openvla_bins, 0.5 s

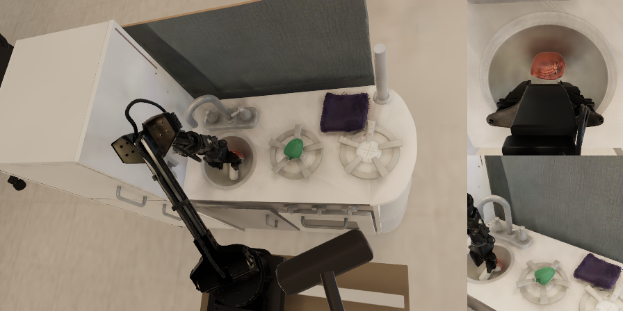R -14 25 982, 36 31 88, 93 1 -38, 39. Camera 845, -37 -33 -87

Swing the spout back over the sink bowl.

86 72 53 147 144 174 196
